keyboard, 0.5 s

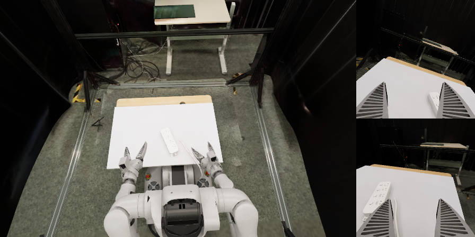R 136 1150 457, -30 43 85, 94 0 34, 103. L -261 1080 432, -2 33 94, 94 -32 13, 119. Camera 1294, -1 87 50, 100 1 0

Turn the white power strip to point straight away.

R> a101 f39 s12 k3 q10 l1
